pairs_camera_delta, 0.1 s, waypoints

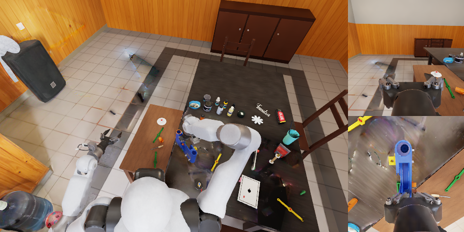R 60 182 1209, -15 46 88, -86 38 -35, 7. L -400 102 1168, 28 -55 78, 96 21 -20, 90. Camera 1162, 2 -63 -77

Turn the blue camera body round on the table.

R: position x=+4 y=-15 z=+5 rotation rx=+0.4 ry=+15.6 rz=+19.0 grip=-7
